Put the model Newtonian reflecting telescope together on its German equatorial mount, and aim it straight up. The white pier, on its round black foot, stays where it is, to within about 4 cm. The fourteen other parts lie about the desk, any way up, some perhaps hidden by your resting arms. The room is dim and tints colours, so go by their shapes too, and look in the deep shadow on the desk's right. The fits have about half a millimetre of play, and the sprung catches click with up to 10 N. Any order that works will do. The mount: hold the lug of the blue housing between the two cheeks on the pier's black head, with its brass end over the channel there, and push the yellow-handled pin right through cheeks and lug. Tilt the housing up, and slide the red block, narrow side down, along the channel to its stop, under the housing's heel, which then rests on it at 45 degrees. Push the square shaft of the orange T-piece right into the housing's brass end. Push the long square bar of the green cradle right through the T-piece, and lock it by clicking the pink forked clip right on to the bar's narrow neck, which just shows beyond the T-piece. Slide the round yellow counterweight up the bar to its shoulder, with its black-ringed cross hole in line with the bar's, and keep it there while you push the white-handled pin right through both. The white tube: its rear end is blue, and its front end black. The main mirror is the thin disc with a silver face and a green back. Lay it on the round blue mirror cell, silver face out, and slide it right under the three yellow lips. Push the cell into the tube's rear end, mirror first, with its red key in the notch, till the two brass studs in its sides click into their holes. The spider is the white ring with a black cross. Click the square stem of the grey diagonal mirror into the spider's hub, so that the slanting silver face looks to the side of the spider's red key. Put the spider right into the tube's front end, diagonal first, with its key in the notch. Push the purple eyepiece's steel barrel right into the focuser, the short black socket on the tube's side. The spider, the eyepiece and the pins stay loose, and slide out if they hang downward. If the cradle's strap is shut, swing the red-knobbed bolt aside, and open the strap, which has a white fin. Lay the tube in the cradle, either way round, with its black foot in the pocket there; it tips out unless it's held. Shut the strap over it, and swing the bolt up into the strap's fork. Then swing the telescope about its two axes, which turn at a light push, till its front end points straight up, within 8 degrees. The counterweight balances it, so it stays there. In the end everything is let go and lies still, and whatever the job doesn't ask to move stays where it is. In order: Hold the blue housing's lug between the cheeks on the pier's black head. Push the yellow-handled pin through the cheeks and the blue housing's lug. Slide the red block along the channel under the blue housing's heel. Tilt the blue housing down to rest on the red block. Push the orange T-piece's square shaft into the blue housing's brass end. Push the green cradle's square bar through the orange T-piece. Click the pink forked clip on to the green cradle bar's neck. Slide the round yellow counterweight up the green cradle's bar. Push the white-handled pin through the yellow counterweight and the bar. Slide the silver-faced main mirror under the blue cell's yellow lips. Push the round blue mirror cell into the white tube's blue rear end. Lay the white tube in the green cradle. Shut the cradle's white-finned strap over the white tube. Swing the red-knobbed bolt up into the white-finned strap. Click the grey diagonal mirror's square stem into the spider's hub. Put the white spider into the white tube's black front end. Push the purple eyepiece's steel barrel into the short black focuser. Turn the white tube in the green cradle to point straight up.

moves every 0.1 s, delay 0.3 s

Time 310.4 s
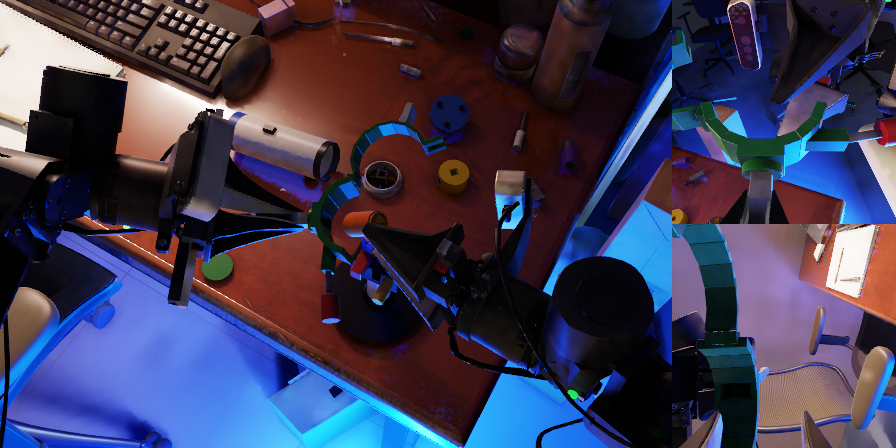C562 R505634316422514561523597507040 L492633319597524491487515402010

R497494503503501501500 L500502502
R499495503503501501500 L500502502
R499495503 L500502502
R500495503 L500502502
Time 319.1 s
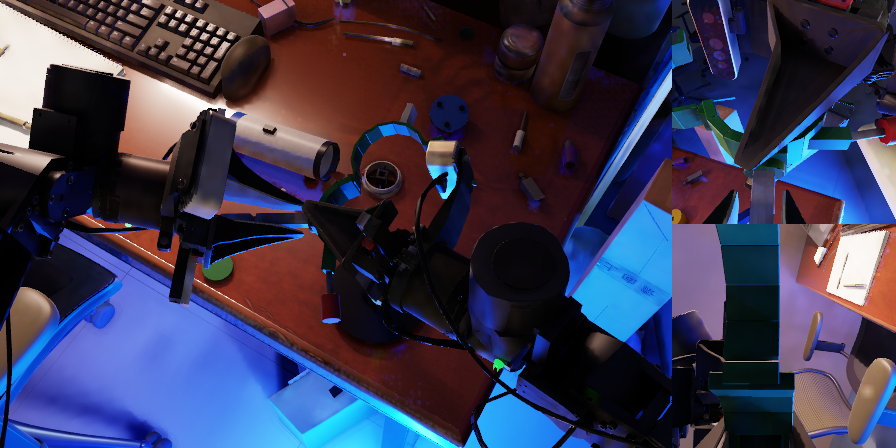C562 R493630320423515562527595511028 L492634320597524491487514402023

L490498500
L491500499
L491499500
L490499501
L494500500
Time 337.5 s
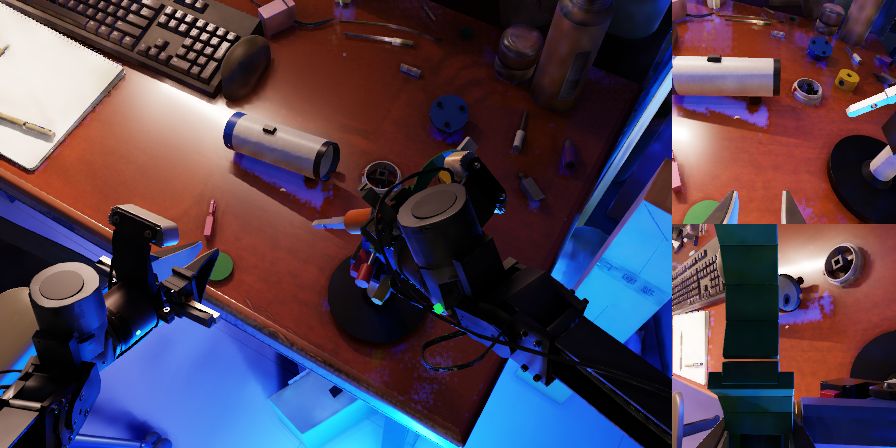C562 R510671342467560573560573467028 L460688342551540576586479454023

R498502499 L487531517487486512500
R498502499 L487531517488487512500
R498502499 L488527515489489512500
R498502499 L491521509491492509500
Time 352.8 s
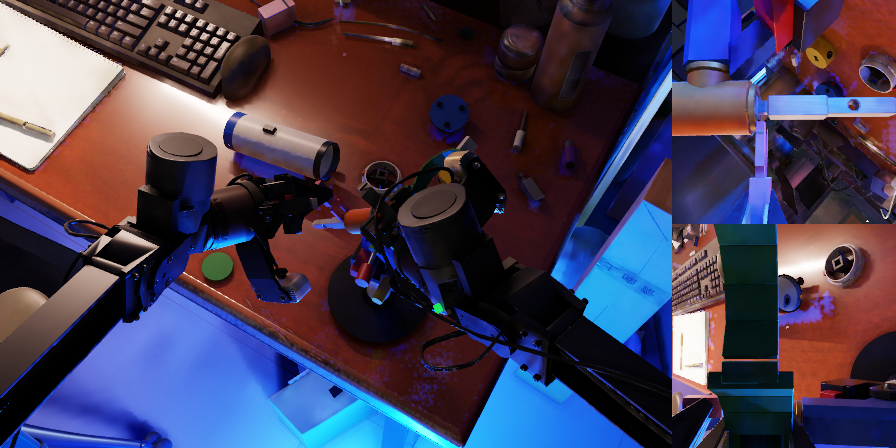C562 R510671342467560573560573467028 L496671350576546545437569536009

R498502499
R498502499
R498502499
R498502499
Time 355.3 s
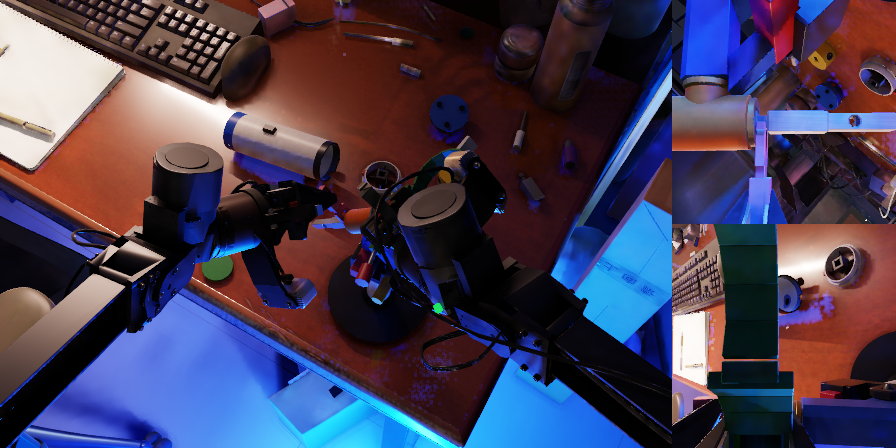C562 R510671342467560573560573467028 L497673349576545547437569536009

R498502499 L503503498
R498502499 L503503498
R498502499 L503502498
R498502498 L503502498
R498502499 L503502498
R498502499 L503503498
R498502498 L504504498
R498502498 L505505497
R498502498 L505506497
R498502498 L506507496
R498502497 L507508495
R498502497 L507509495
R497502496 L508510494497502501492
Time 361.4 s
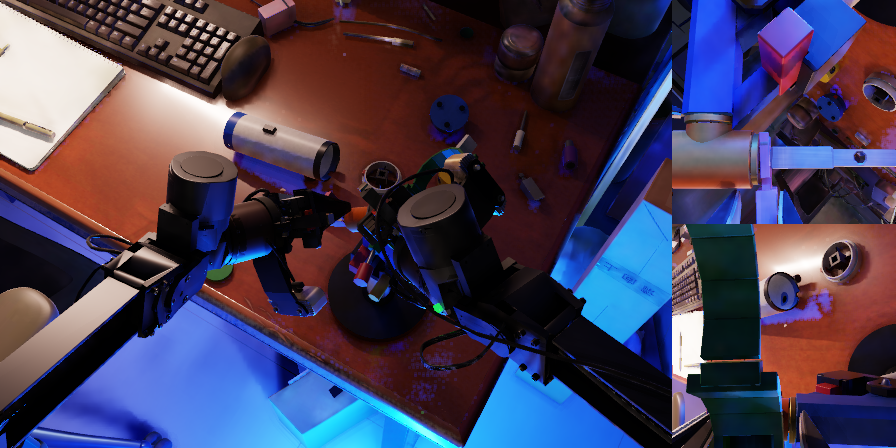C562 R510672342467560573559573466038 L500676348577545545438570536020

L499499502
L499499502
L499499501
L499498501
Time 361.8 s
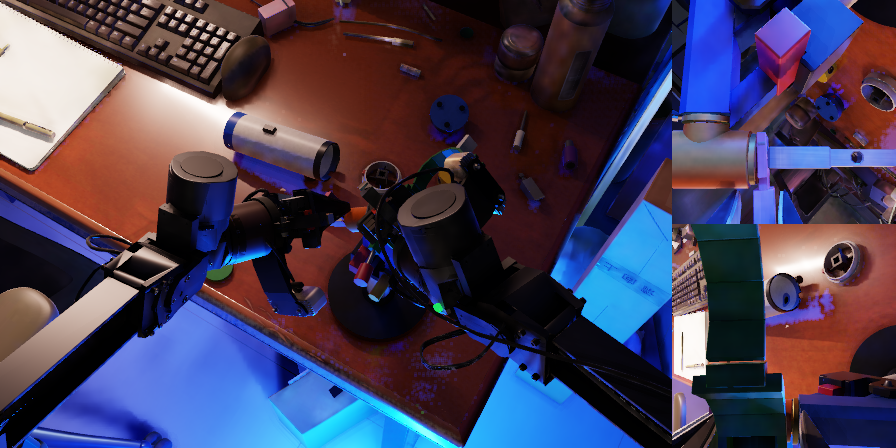C562 R510671342467560573559574466038 L500676348577545545438570536020

L499499502
L499499502
R502497496500500499521 L495496499502499500519
R504494492500500499521 L491494496502499500519
R509487483499500500511 L484488491502499500511
R513482476 L479482488
R515482472 L479480487498499498500
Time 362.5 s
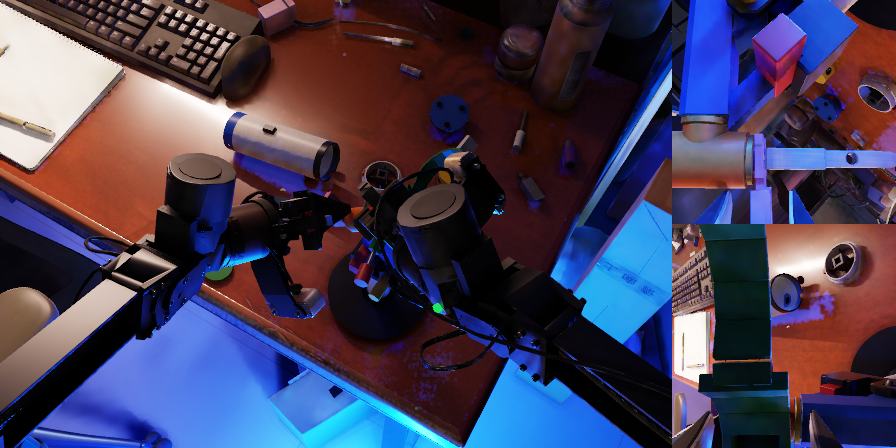C562 R510670341467560573559574467058 L498676346576546545437570535038

R516484471 L483481486494498496500
R512492479 L490487491495498496500
R517495493503499493500 L496486494492496494500
R523495502508497487500 L498485495487494492500
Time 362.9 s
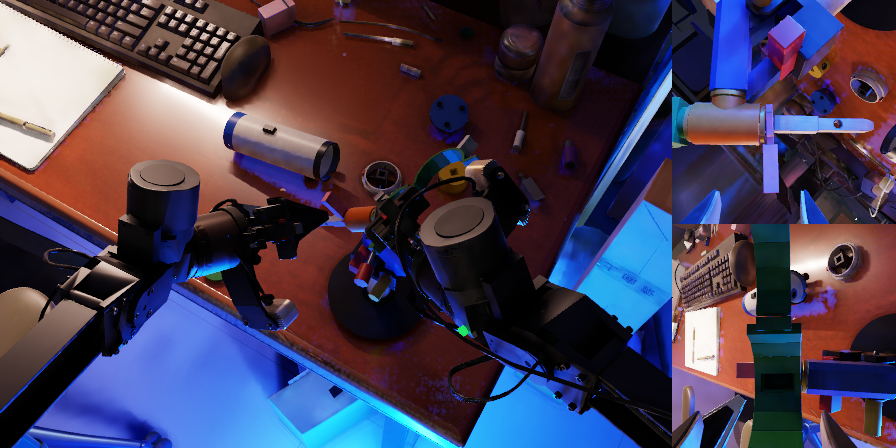C562 R514661332466558574559574468059 L490671341576547545437572531039

R528493506512496484500 L499481494484492491500
R529493507513495483500 L499481494483492490500
R528492508512495482500 L500484494483491490500
R527491509512496482500 L501484494483491491500
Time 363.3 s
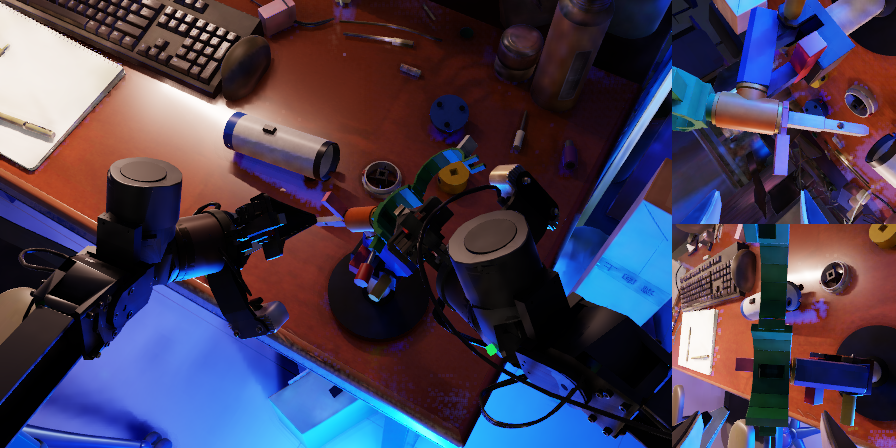C562 R522657331471556578568569476059 L489666338576549542441580514039

R526493509512497482500 L501483494483491491500
R526493509511497481500 L500483494483491491500
R526493510510498481500 L501484494483492491500
R527495510510498480500 L502484494483492491500
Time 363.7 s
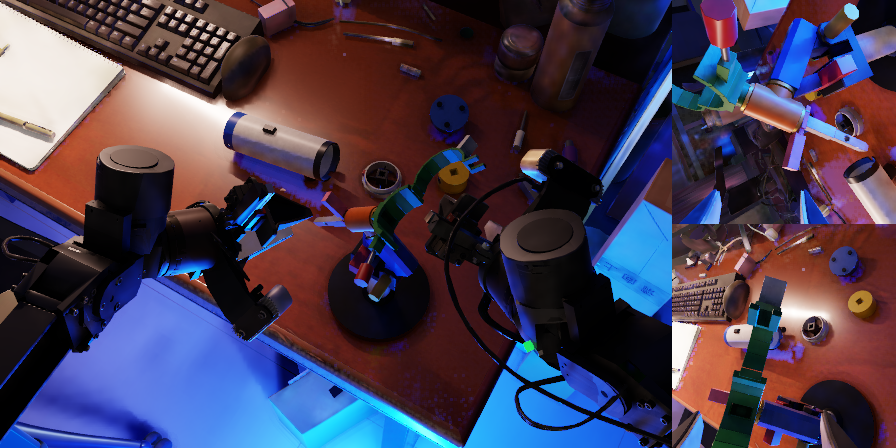C562 R532654334479549584583555489059 L489662336576551540449585488039

R527500513509499480500 L502484493483491491500
R527502515508500480500 L502485494482491492500
R526510519506501481500 L502485494483492492500
R525516522505502482500 L502487495484492492500
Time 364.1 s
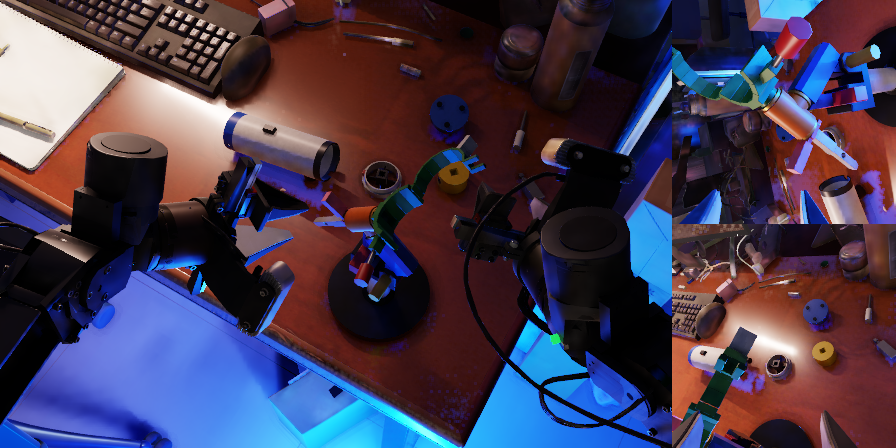C562 R542652337489543590594534496059 L489657333577553536459584463039

R518516517503501487500 L502492497488494494500
R513519517501501492500 L503491498490495495500
R510524520500502494500 L503490498490495495500
R510531522499502495500 L503489498489494494500
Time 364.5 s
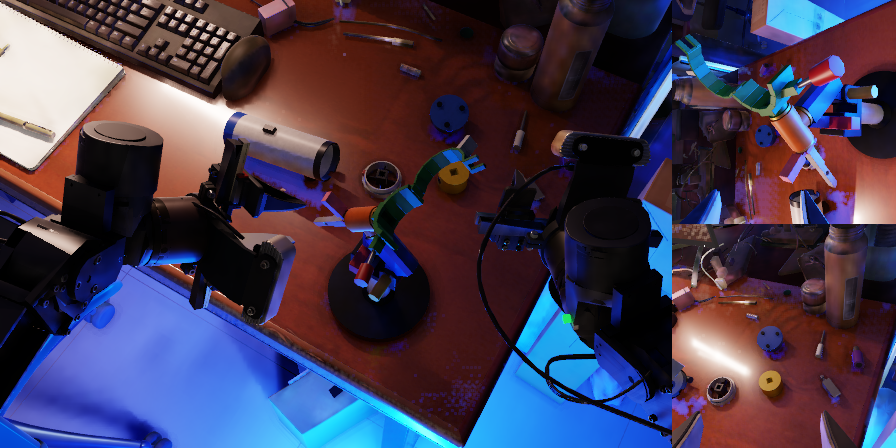C562 R552657344500540592599512494059 L489653331577555533470576443039

R508532520499502497500 L503490498489494494500
R504531520498502500500 L503489498488494494500
R503530518498502501500 L503490498489494494500
R501531518498501502500 L504490498489494494500
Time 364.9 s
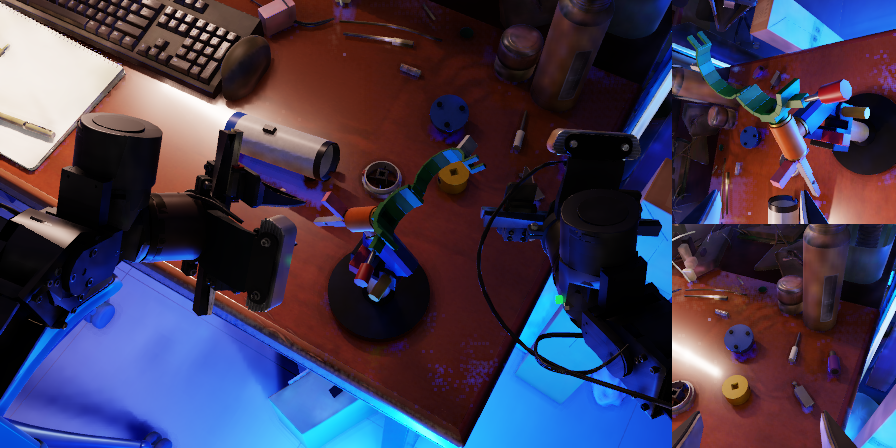C562 R556666351506541591599505491059 L489651329577555531477570432039

R499533518498501502500 L504490498489494494500
R498534518498501503500 L504489498489495494500
R499521511 L503492499493497496500
R496520511 L503493499493496496500
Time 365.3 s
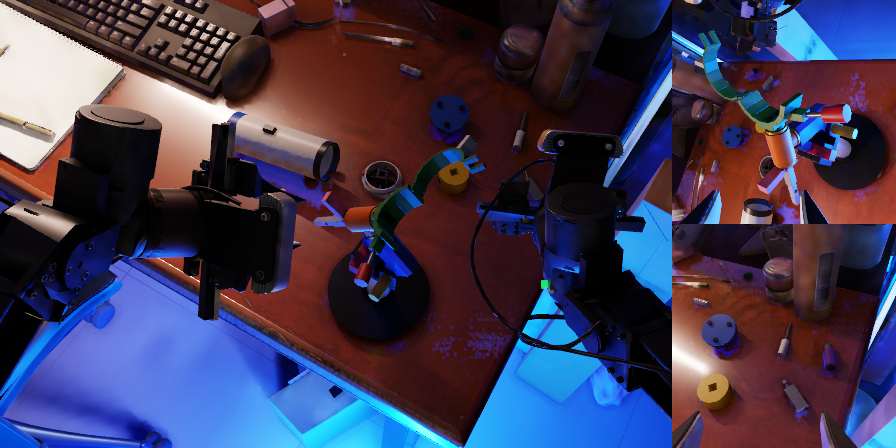C562 R558680359509544589599504488059 L490648328578556528488557419039

R493526514500501501500 L504492499491495496500
R491535515 L504490499490495495500
R494520509 L503493500493497496500
R489515509502501501500 L503493500493496496500
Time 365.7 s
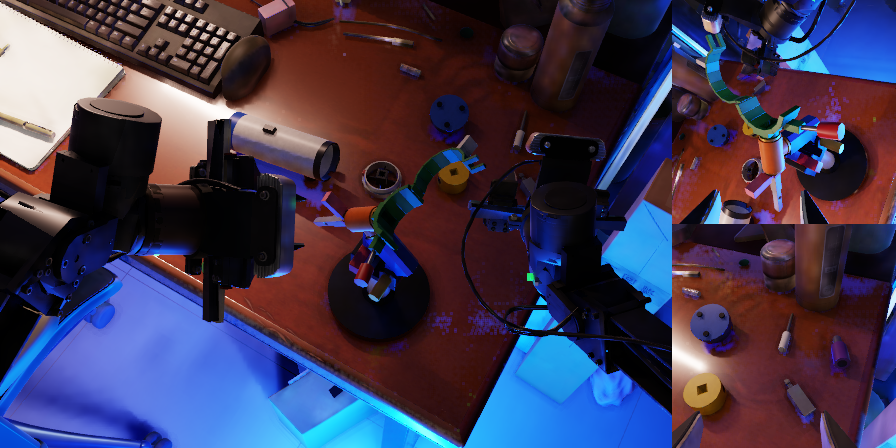C562 R557690364509546589599504487059 L491646326579556526495547412039

R483519511503500500500 L504491500491495495500
R478529511502499499500 L504489499490494495500
R476525510504500499500 L504490499489494495500
R473521509505500498500 L505490499488494494500
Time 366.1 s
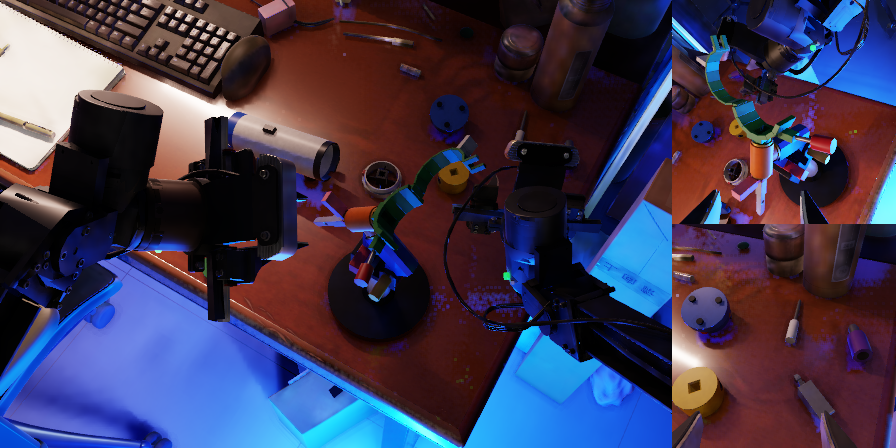C562 R552700368510545589599503487059 L491644325579556524502536407039

R473519508505499498500 L505490499489495494500
R478517508504500498500 L506489499487494494500
R483515508504500498500 L507488498484492493500
R491508508 L508488498482491493500
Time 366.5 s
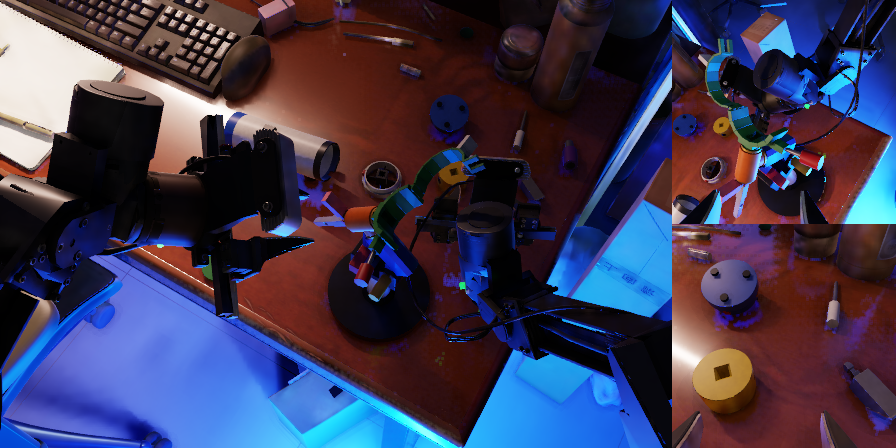C562 R542710372510541590599500489059 L492641324580556521511521403039

R498504507 L508487498482492493500
R501500505 L507487498482492492500
R502501502 L508488498482492492500
L508488499482492493500
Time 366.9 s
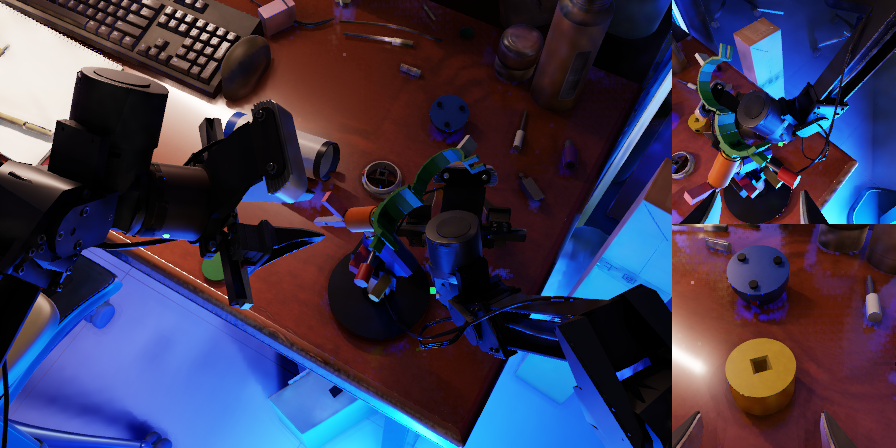C562 R538714375511538592599498489059 L495637323582555518522498403039

R501502500 L508488499482492494500
L508488499481492494500
L508488498482492494500
L505492499489495495500
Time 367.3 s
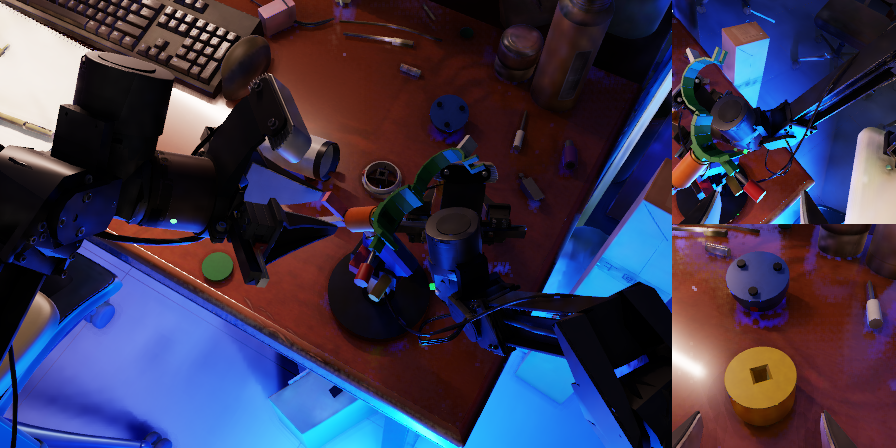C562 R538714376511538592599498489059 L497634321584553513532473409039

L505492500490496496500
L506491501490496496500
L506491500489495496500
L505492500489495496500
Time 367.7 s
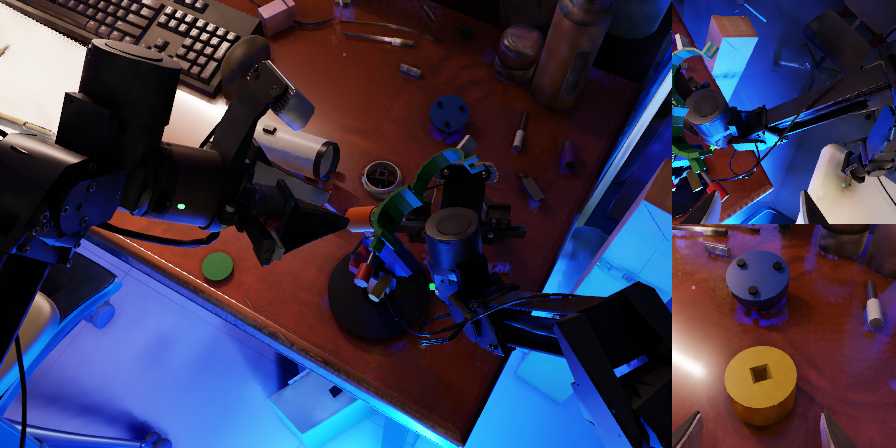C562 R538714376511538592599498489059 L499631320585551510537454419039

L505491500489496496500
L505492500492497497500
L504494500494498498500
L503496501498499498500
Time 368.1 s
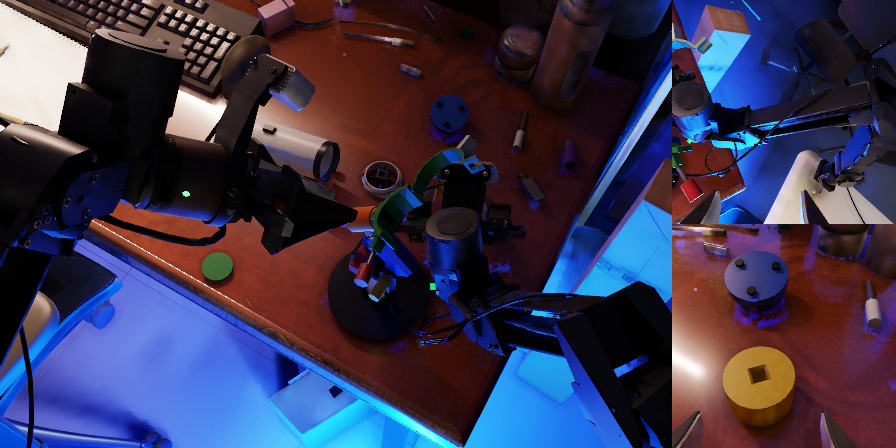C562 R538714376511538592599498489059 L501628320586550508541441430039

L502497502
L502497503
L501496503503500498500
L501496503503500498500
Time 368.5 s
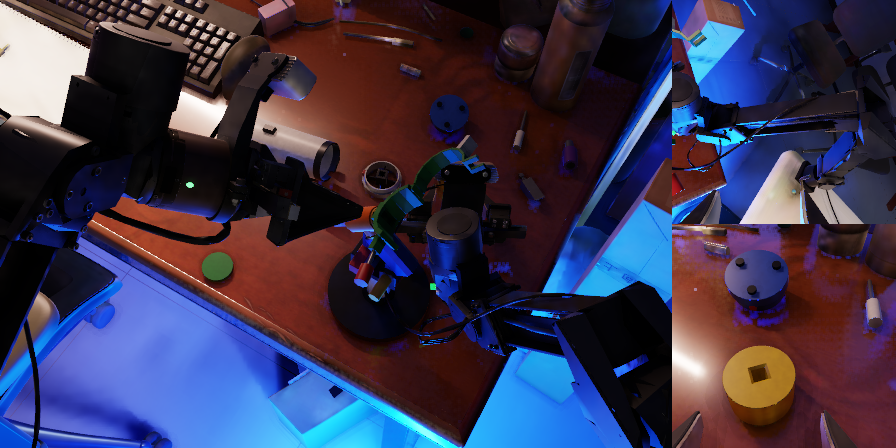C562 R538714376511538592599498489059 L501628319586550506542436436039

L501495503503500499500
L501494502503501499500
L501496502503500499500
L501499503
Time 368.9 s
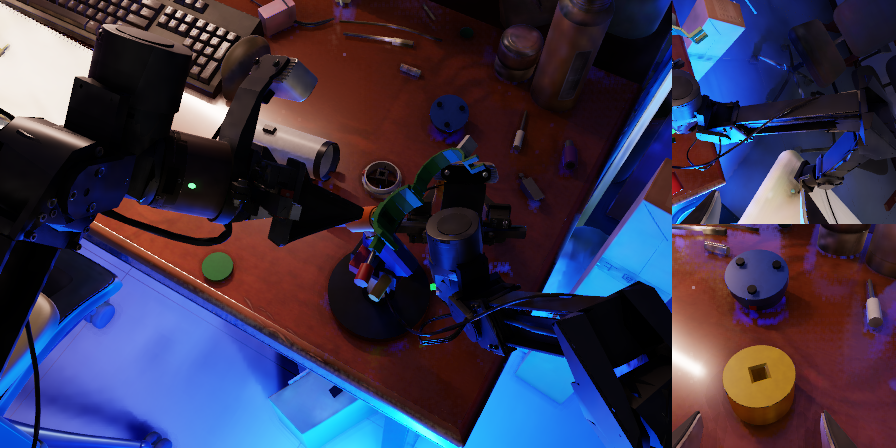C562 R538714376511538592599498489059 L501628319586550506542436436039

L501498503503500499500
L501495503504500498500
L501495503503500498500
L501495503503500499500
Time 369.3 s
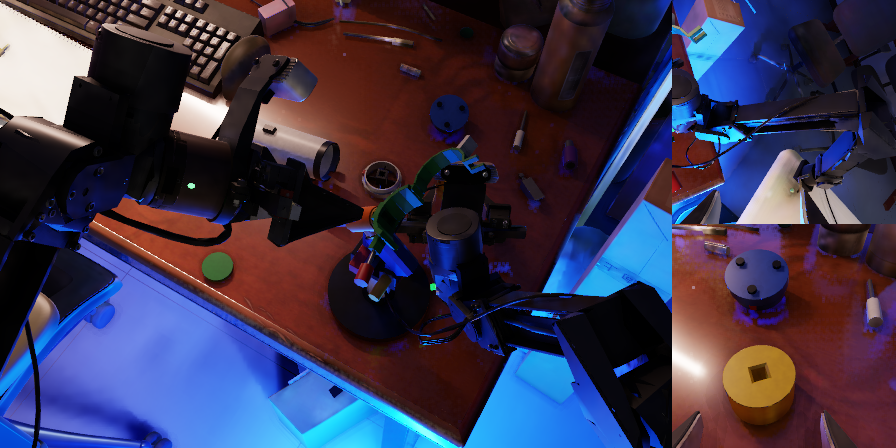C562 R538714376511538592599498489059 L501628319586550506542435436039

L501495503503501499500
L501496503503501499500
L501498503503501499500
L501498503503501499500
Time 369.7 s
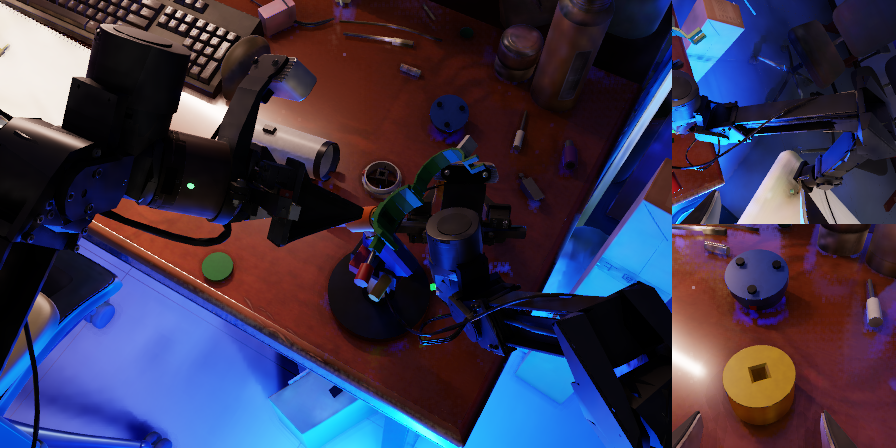C562 R538714376511538592599498489059 L501627319587550506542435436039

L501498503503500499500
R500502504500501500500 L502497503503500499500
R499504509500502500500 L501496503503500499500
R499505512500503500500 L501495503504500498500
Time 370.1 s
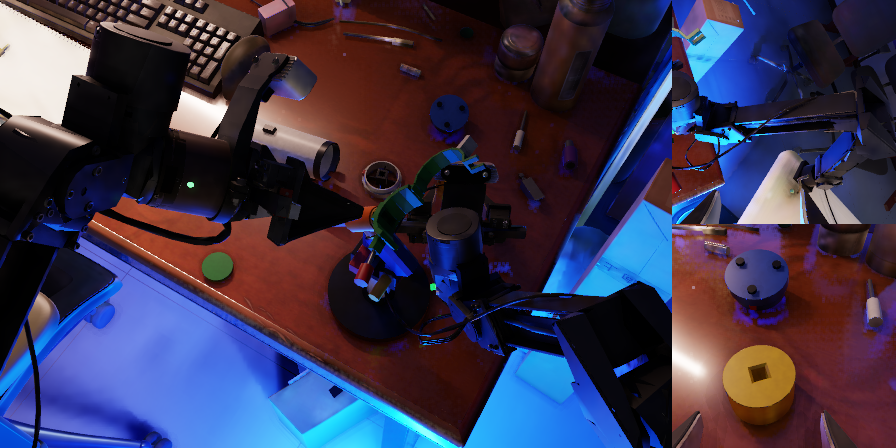C562 R538714376511538592599498489059 L501628319586550506542435436039

R500505512499504500500 L501496503503500499500
R501504507499503500500 L501495503503500499500
R502503506 L501495503503500499500
R503503507 L501498503
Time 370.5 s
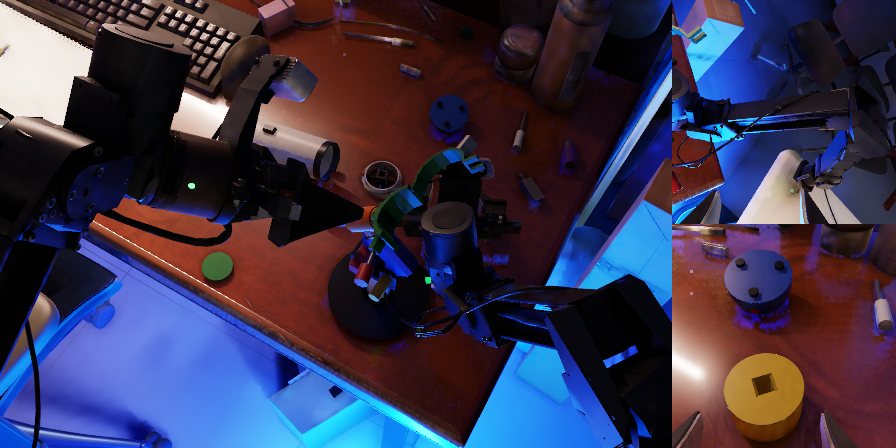C562 R537716380513538592599499487059 L501628319586550506542435436039

R503503508 L501498504
R502502508 L501498503
R500502507 L501498503
R500502505 L501498503
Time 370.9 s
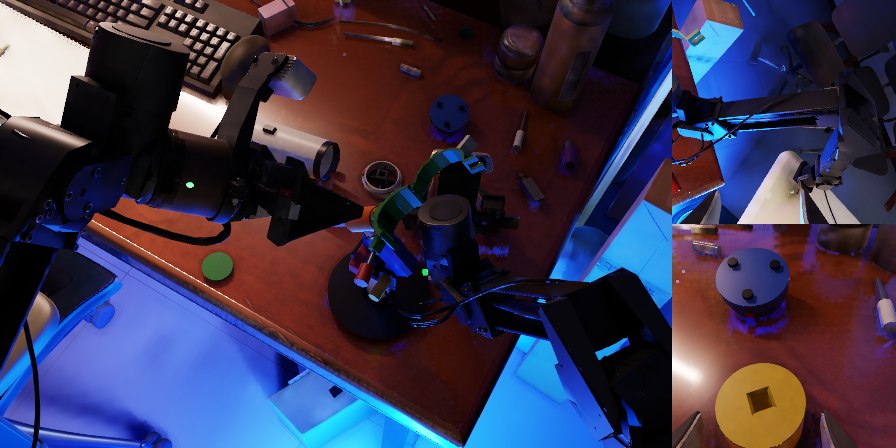C562 R538717382514538591599499485059 L501627319587550506542436436040

R500501503 L501498503
R500501503 L501498503
R500501504 L501498503
R500501502 L501498503
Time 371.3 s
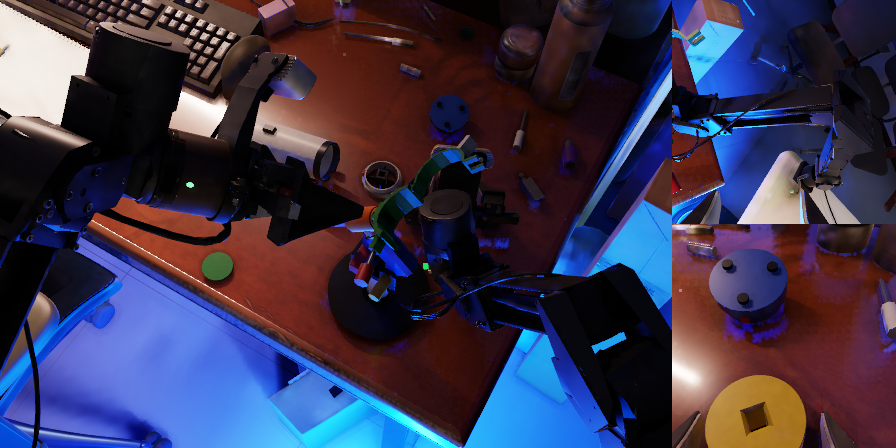C562 R538718384514539591599500485059 L501627319587550506542436436040

L501498503
L501499503
L501499502
L500499502
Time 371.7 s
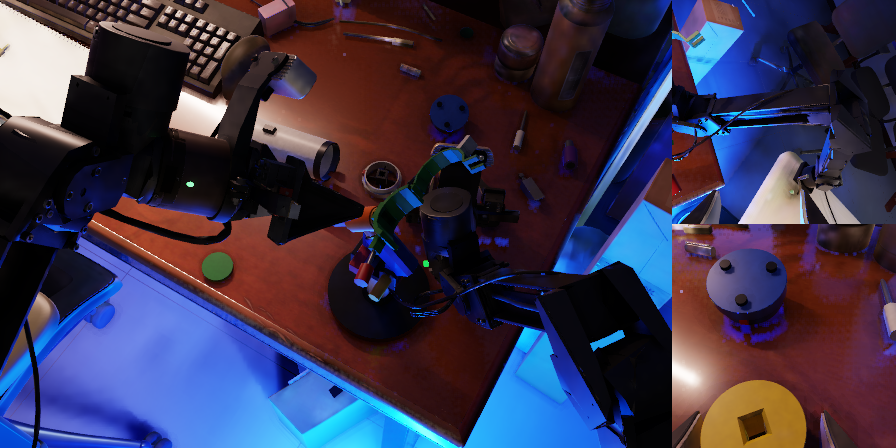C562 R539719385514539591599500485059 L501627319587549507541436436040

L500499502
L500499502
L501499502
L501499502
L500499502
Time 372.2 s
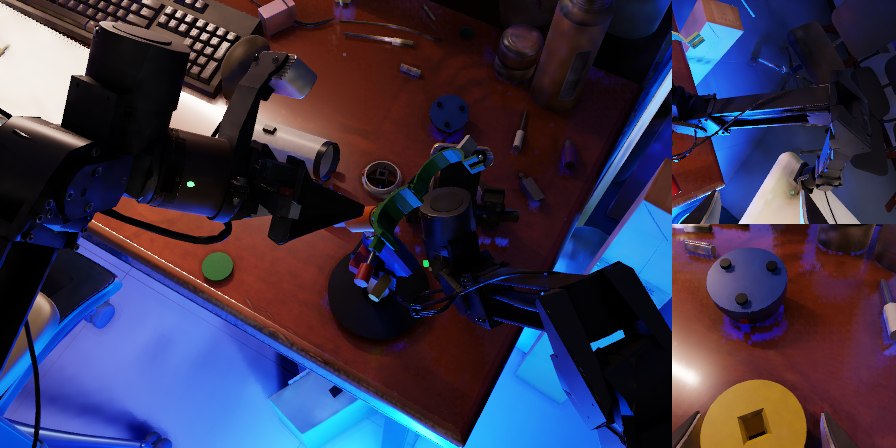C562 R539719385514539591599499485059 L502627319587549507541436435040

hold
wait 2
R500499501500500500460
R500500501500500500460
R500500500500500500460
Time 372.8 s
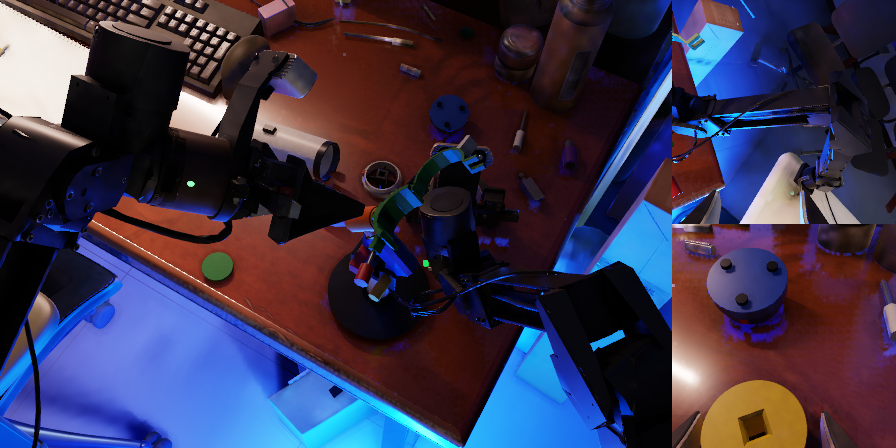C562 R539719385514539591599499485059 L502627319587549507541436435040

R500500500500500500460
R501500500500500500460
R500500500500500500460
R500495500
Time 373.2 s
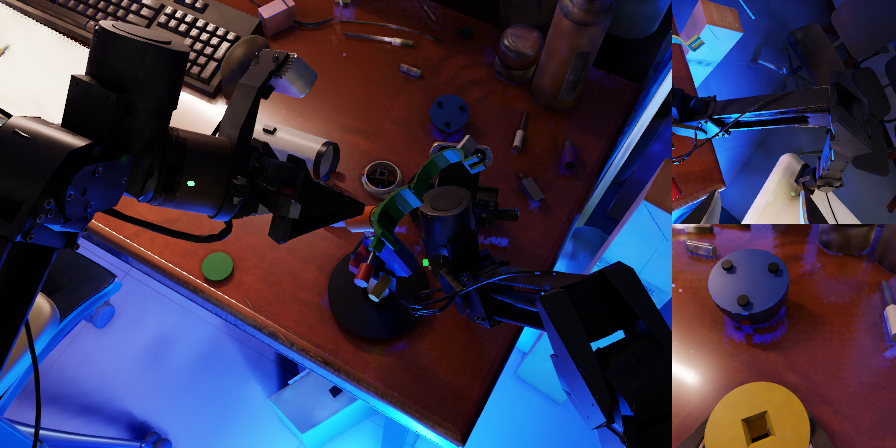C562 R538718385514539591599499485042 L502627319587549507541436435040

R501489500
R501480500
R501470501
R511463499505501505490
R521461497507502510490
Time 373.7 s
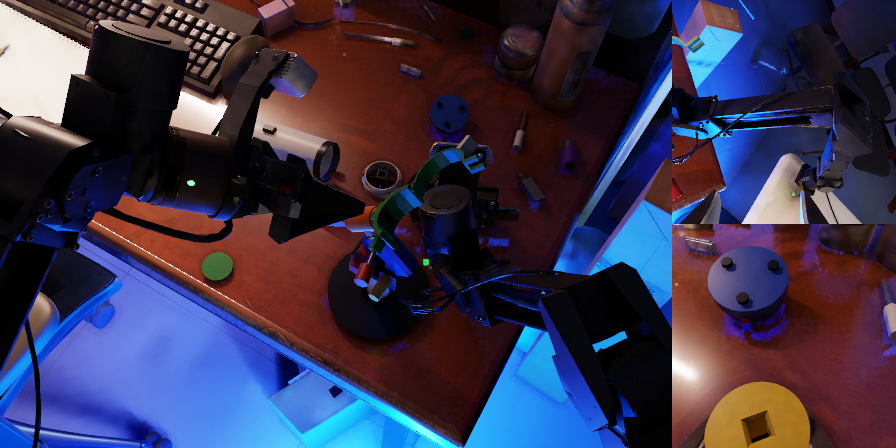C562 R539718384514542590599497486042 L502627319587549507541436435040

R534461495508503514490
R541459493510504517490
R538452488513501517490
R533447484515499516490
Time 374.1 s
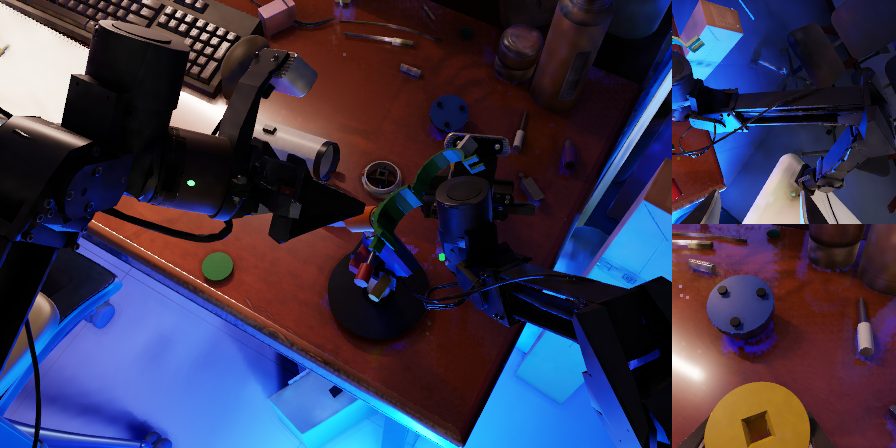C562 R545708381512541590599504485042 L502627319587549507541436435040

R520442478517494513490
R511440473519491510490
R502439469521489506490
R497439468522488504490
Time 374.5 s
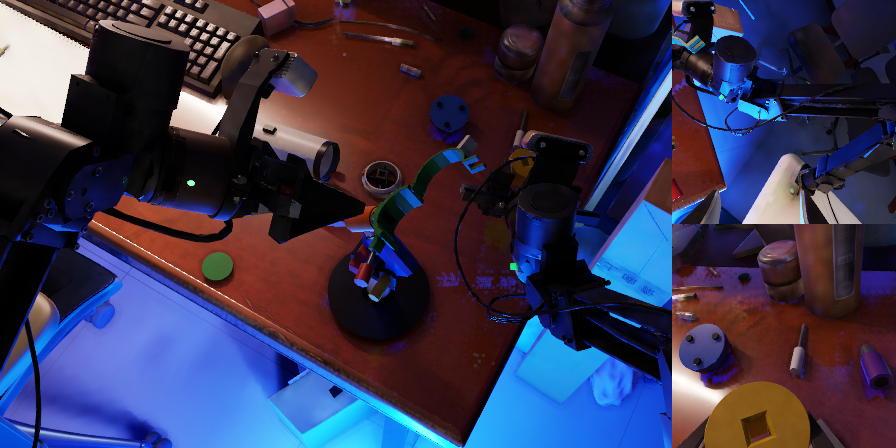C562 R559694372506532595597522487042 L502627319587549507541436435040

R494440467523488501490
R492442467523488499490
R489444466523488497490
R488446466523489496490
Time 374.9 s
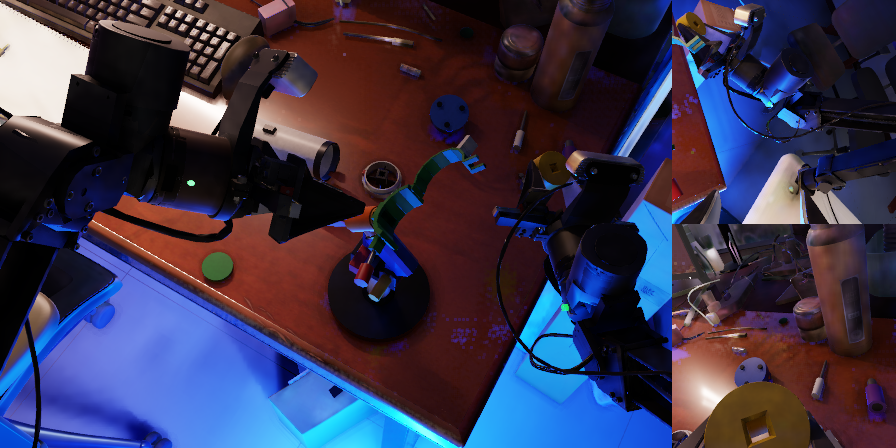C562 R559676359491511599596528506042 L502627319587549507541436435040

R487447466523489495490
R486449465522489495490
R485450464522490495490
R485452464522490495490
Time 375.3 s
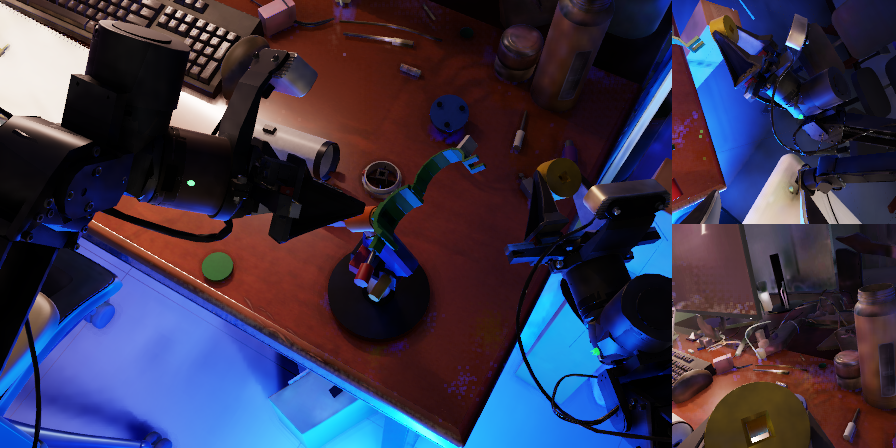C562 R554660347477490597595518525042 L502627319587549507541436435040

R484454465522490494490
R483456465522490494490
R480458465522490495490
R478460465522490495490
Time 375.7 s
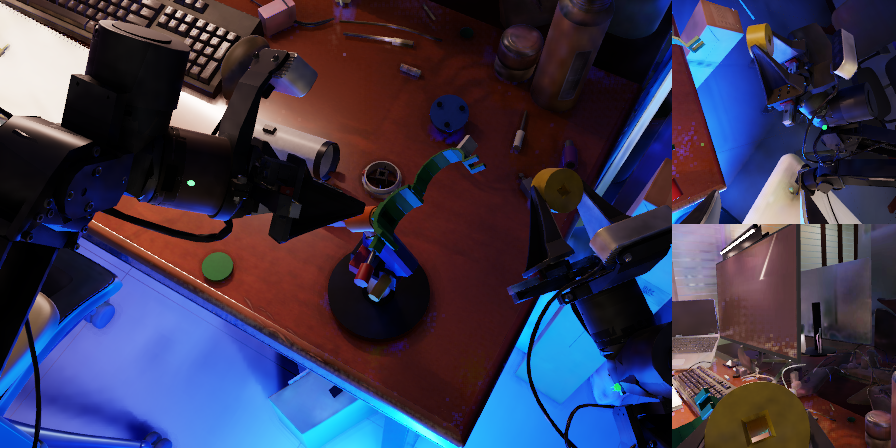C562 R548645335463471588592503540042 L502627319587549507541436435040

R475467469519490496490
R472473473516490497490
R476478479513492498490
R474489488508493499490
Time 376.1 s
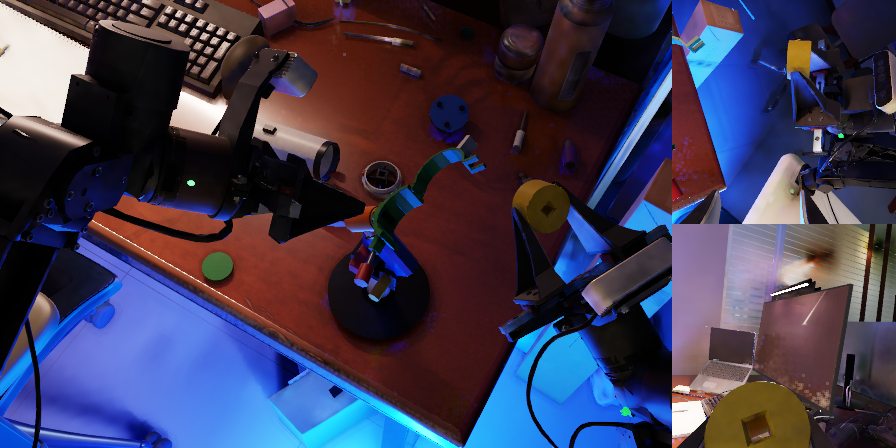C562 R538634323448457574584486552042 L502627319587549507541436435040

R471498496503494499490
R471502500501495500490
R483498501
R487495501502499502490
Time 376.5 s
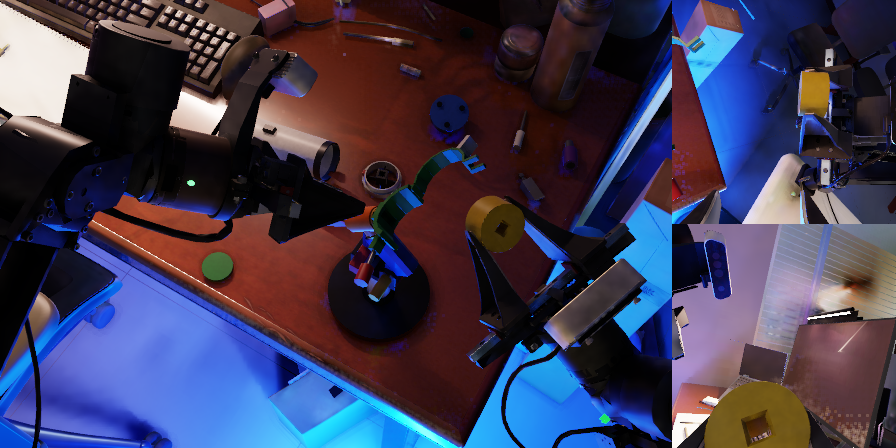C562 R526633319437455564576478561042 L502627319587549507541436435040

R488491500503499502490
R488492500502499502490
R491493500
R494492500502500502490
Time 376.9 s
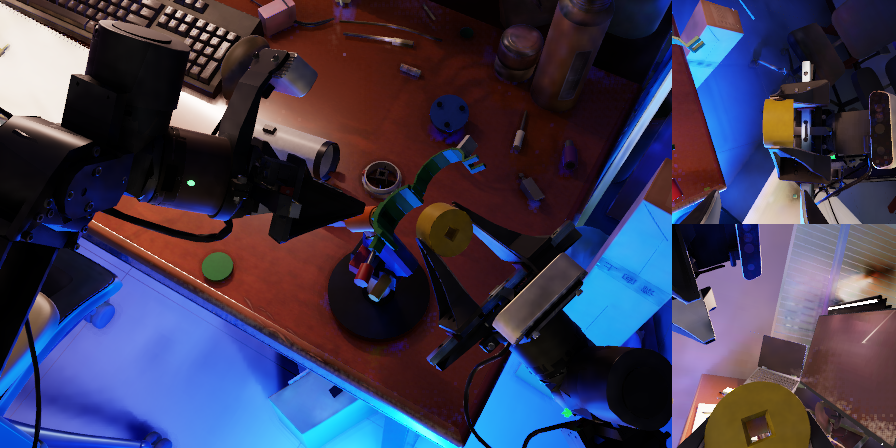C562 R518636320433458562573479564042 L502627319587549507541437435040

R497491499503500502490
R495486500503501502490
R491483501503501502490
R495485500503501503490
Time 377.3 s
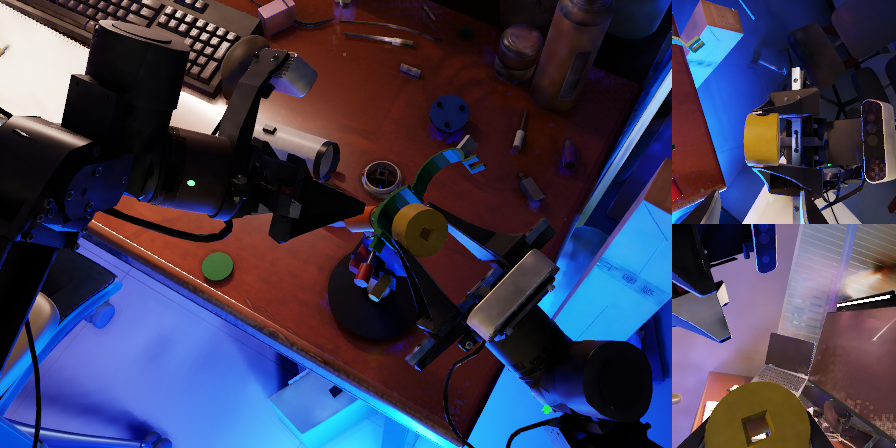C562 R514637321432459561572479566042 L502627319587549507541437435040

R500491500502501502490
R503492500502501502490
R503491499502501502490
R503490499503501503490
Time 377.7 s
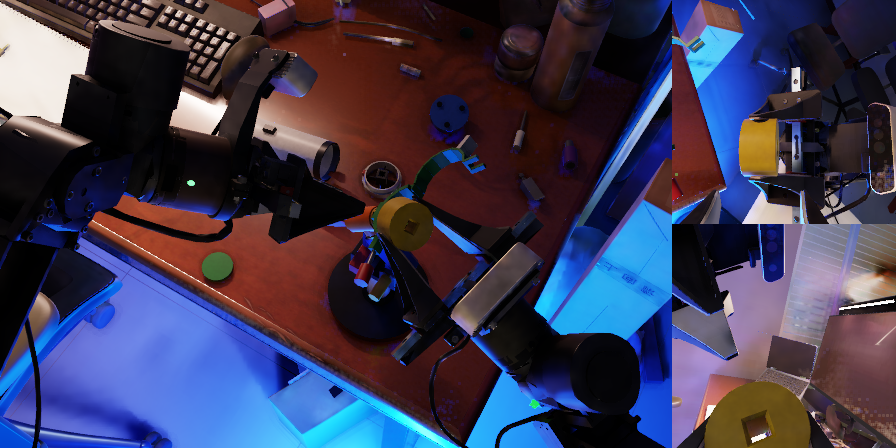C562 R511635321432459561572479566042 L502627319587549507541437435040

R503489499503501503490
R503489498503501503490
R503489498503501503490
R503489498503500503490
